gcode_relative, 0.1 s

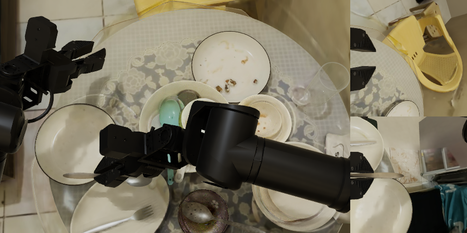R 319 198 117, -23 65 -73, 97 20 -13, 9. L 587 260 158, 68 -31 -67, -42 -91 0, 27. Camera 203 25 954, 30 4 -95, 13 -99 0

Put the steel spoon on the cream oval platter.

T1 G91 G1 X-11.1 Y-2.1 Z-10.5 A-0.5 B-0.1 C3.3 S0.0
T2 G91 G1 X0.0 Y0.0 Z0.0 A0.0 B0.0 C0.0 S25.7
